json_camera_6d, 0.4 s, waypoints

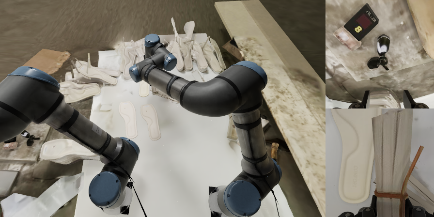R -56 -156 1112, -2 54 84, 99 -13 10, 38. L -731 59 849, 42 65 63, 43 -75 50, 50. Camera 929, 1 -54 -84
{"right": {"position": [-0.056, -0.156, 1.112], "rotation": [-0.161, -0.831, 0.533, 0.987, -0.127, 0.101], "gripper": 0.038}, "left": {"position": [-0.731, 0.059, 0.849], "rotation": [-0.799, -0.060, 0.598, 0.429, -0.754, 0.498], "gripper": 0.050}}

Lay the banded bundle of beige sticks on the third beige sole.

{"right": {"position": [-0.123, -0.147, 1.152], "rotation": [-0.069, -0.840, 0.539, 0.998, -0.052, 0.047], "gripper": 0.016}, "left": {"position": [-0.731, 0.059, 0.849], "rotation": [-0.800, -0.060, 0.597, 0.429, -0.754, 0.498], "gripper": 0.050}}
